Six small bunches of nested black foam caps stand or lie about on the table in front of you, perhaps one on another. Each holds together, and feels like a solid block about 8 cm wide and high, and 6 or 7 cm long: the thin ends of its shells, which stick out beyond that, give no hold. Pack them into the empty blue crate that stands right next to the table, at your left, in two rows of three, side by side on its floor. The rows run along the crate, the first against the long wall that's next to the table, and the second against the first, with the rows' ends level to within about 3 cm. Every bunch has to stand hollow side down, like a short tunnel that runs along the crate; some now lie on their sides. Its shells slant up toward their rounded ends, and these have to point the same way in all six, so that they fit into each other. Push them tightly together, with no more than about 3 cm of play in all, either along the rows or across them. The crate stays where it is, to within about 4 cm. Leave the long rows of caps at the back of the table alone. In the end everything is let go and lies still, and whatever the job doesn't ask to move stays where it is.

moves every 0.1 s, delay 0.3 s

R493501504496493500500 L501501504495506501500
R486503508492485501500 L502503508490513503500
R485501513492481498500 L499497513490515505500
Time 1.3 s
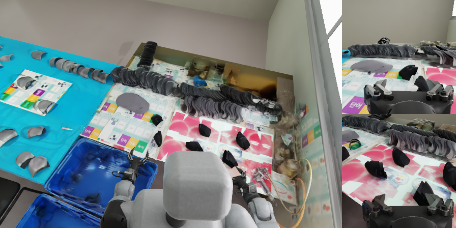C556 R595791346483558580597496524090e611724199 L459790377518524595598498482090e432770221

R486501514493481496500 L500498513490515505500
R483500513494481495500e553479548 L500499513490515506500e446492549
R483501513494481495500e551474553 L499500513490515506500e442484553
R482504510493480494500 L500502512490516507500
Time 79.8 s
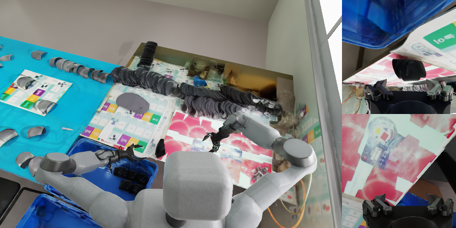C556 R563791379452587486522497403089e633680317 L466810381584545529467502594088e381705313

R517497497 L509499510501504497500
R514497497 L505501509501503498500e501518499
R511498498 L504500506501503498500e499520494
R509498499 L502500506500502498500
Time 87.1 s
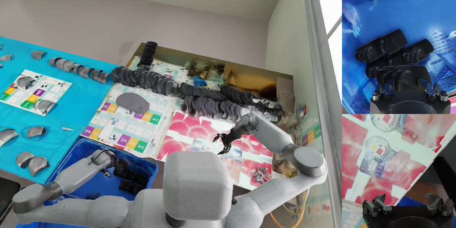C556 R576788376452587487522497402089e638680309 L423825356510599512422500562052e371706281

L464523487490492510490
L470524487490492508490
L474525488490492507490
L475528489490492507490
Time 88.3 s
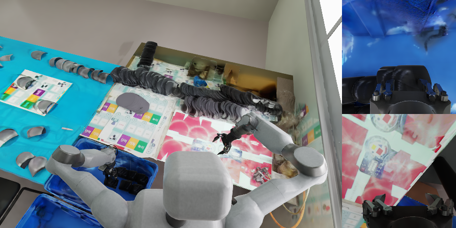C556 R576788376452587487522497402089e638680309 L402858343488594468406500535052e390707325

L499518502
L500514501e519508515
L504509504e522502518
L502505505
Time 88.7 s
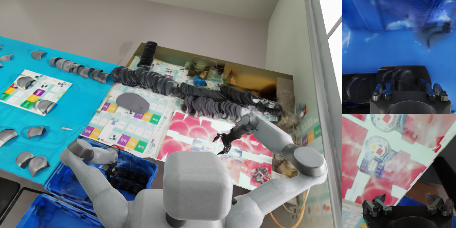C556 R576788376452587487522497402089e638680309 L402865344487593466406499534052e398711334

L502503506
L503504505
L505504504e519501513
L505504504e522500515
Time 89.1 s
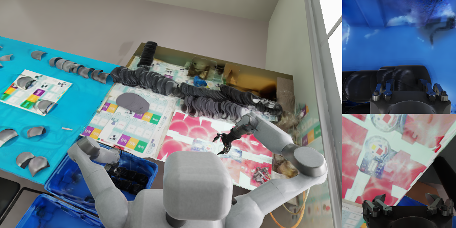C556 R576788376452587487522497402089e638680309 L404868345487593467406499533052e404713339

L504503504
L503502503
L503502502
L503502502
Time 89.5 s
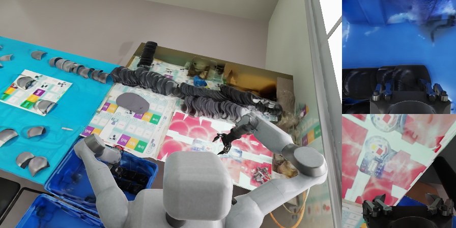C556 R576788376452587487522497402089e638680309 L405869346487593466406499534052e409713343

L503502502
L503501502
L503501502
L503502502
L503502502
L502501501500500500514
L500500500500500500513
L500488500500500500511
L499476500e505474506
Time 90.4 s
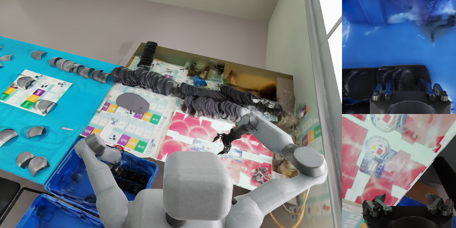C556 R576788376452587487522497402089e638680309 L405869346487593466406499534053e409712343

L499464502502498500500e502461504
L499458501502497499500
L498461500506492498500
L498467500509487497500
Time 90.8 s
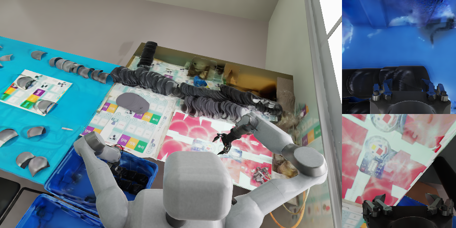C556 R576788376452587487522497402089e638680309 L406861346487593467406499533063e408705342

L499468498510484497515e473464474
L498467502510484498515e474466471
L496466503509484499511
L494467504508483499500
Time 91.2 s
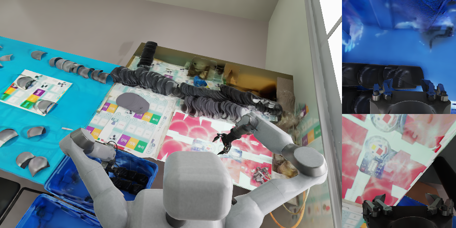C556 R576788376452587487522497402089e638680309 L405847347495597476401499517067e400690335

L491468508508483499500
L487469511508482500500e473484457
L481477515506482500500e475494462
L480484518505483500500
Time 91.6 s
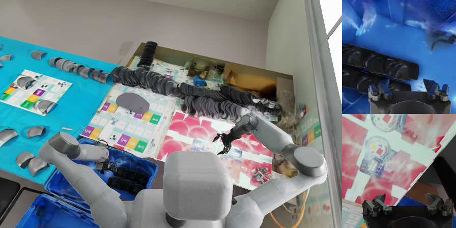C556 R576788376452587487522497402089e638680309 L402834350500599488400499493078e391679322

L474496522504483501500
L474505522503483501500
L478518517501483501500e494524503
L485526514501483501500e497528508
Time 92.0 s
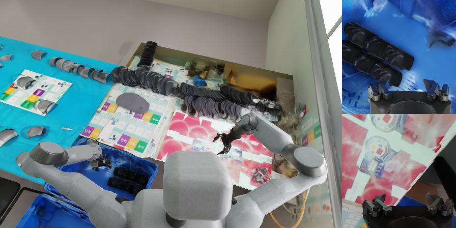C556 R576788376452587487522497402089e638680309 L395827356502600495405500469078e385678312

L491532509500483500500
L494533506499484500500
L496533505498484500500
L498533503497484499500
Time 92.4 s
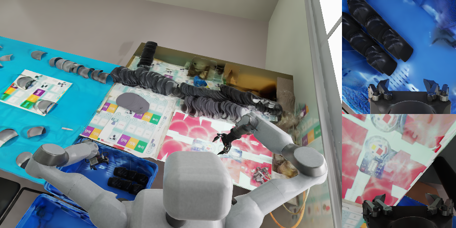C556 R576788376452587487522497402089e638680309 L389837361503600496416501446078e384686315

L499533502496484498500
L500533502496484498500
L501533501496484497500
L502533500496484495500e507537506
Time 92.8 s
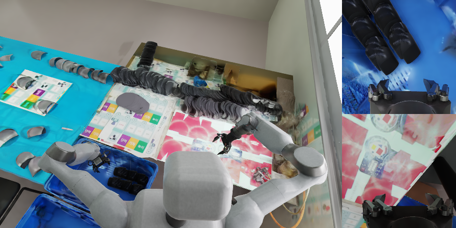C556 R576788376452587487522497402089e638680309 L390850362507599493431500428078e387698322

L500533500495484494500e506540503
L501532501495483493500
L501531502496484493500
L500531500496485493500
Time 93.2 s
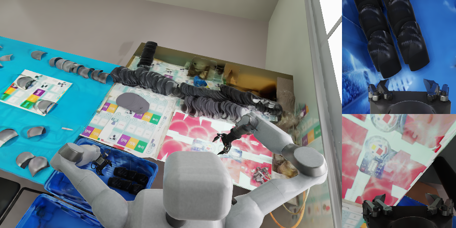C556 R576788376452587487522497402089e638680309 L392863362518598489449500414078e391712327

L500530500496486492500
L500528501496486491500
L501517500498492496500e505530489
L503506498e494504492
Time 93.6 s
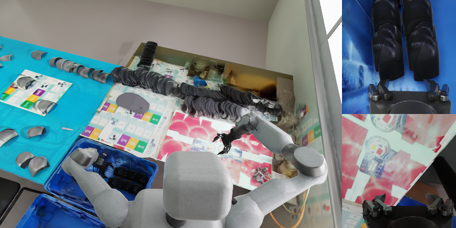C556 R576788376452587487522497402089e638680309 L395876361534593488469499405078e395727327

L513498499
L517499495
L516499495
L514499494
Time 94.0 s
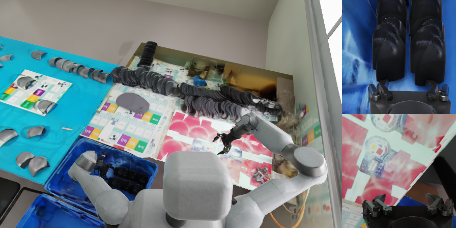C556 R576788376452587487522497402089e638680309 L397880360537592489476498403078e397736324

L514499494
L514499493e492495493
L513499494e492497493
L513499495
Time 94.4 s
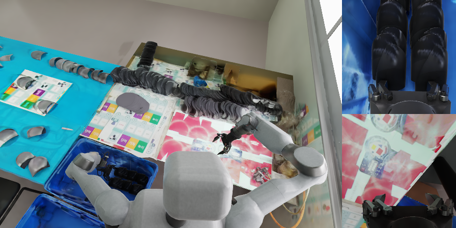C556 R576788376452587487522497402089e638680309 L403880359538592489476499403078e395733324

L511500495
L506499498
L504499499
L505499499
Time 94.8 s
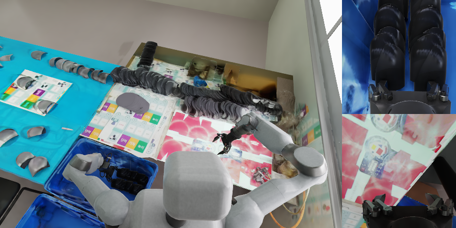C556 R576788376452587487522497402089e638680309 L408880356538592489476498403078e393732323

L507500498
L507500498
L504499498
Le496500495
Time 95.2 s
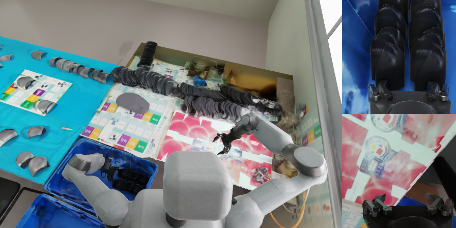C556 R576788376452587487522497402089e638680309 L410880356538592489476499403078e393731322

Le496501495
hold
hold
hold
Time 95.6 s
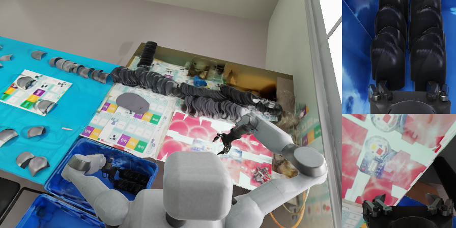C556 R576788376452587487522497402089e638680309 L411880356538592489476499403078e392731322

L491494503
L484488506
L482474509
L486463508
L496453505
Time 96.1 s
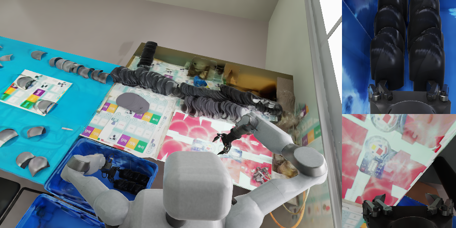C556 R576788376452587487522497402089e638680309 L409878356538592489476498403078e390728320

L504449501e473467471
L509447499501500499511e474471465
L511446501501500498511
L513446502501501498508
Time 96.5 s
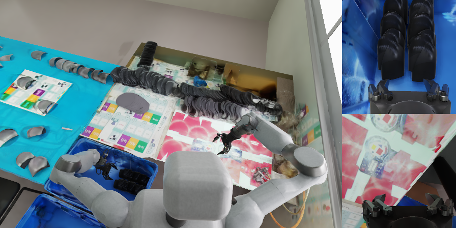C556 R576788376452587487522497402089e638680309 L404861356536592488476497403078e383718314

L510447503
L510449502
L509450502
L507469502e493498477
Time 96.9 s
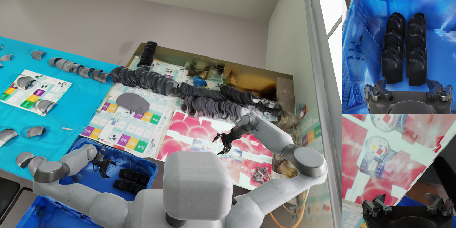C556 R576788376452587487522497402089e638680309 L407840356537592488476497403088e376708300

L504489504e497502490
hold
hold
hold
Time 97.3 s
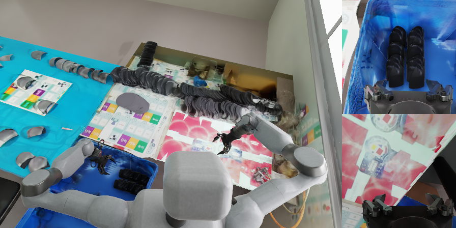C556 R576788376452587487522497402089e638680309 L409827356538592489476499403088e373705292

hold
hold
hold
hold
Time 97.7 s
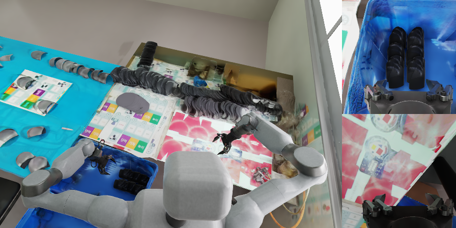C556 R576788376452587487522497402089e638680309 L409827356538592489476499403088e373706291

hold
hold
hold
hold
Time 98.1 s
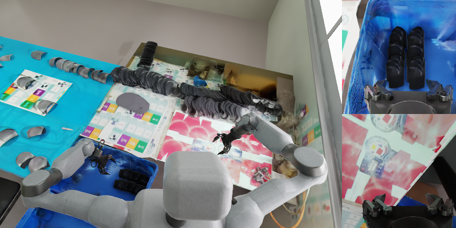C556 R576788376452587487522497402089e638680309 L409827356538592489476499403088e373706291

hold
hold
hold
hold
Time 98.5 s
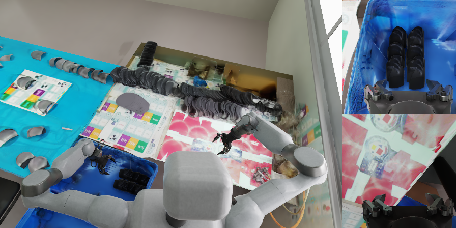C556 R576788376452587487522497402089e638680309 L409827356538592489476499403088e373706291

hold
hold
hold
hold
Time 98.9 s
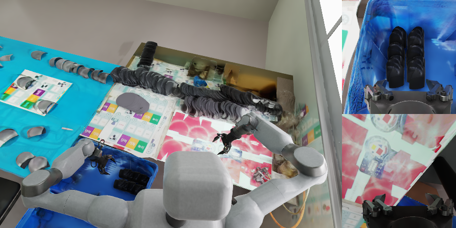C556 R576788376452587487522497402089e638680309 L409827356538592489476499403088e373706291

done
